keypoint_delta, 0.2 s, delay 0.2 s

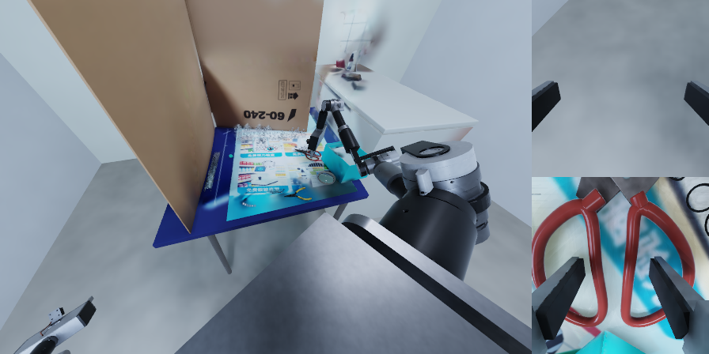R 283 642 814, 0 100 1, 50 -1 87, 40. L -695 787 88, -50 67 55, 76 2 65, 82. Base. Head -40 45. Camera 657, 0 72 70, 100 0 0

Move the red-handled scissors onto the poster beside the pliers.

R500500501511500522485500477 B500500500 E501500
